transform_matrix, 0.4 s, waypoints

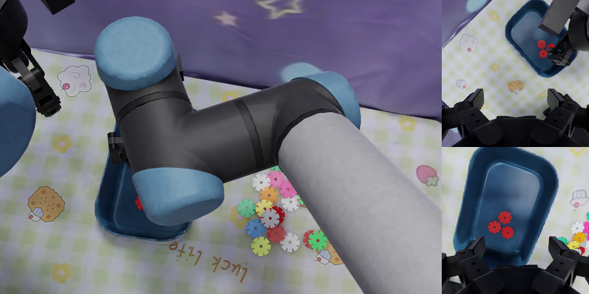R 310 80 143, 0 0 -100, 31 -95 -1, 85. L 326 230 311, -1 1 -100, -68 -73 0, 85. Camera 79 -35 802, 37 5 -93, 13 -99 0
right matrix: 0.950 0.311 -0.003 0.310 0.311 -0.950 0.005 0.080 -0.002 -0.005 -1.000 0.143; gripper: 0.085
left matrix: 0.729 -0.685 -0.009 0.326 -0.685 -0.729 0.008 0.230 -0.012 0.000 -1.000 0.311; gripper: 0.085

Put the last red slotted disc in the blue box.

done
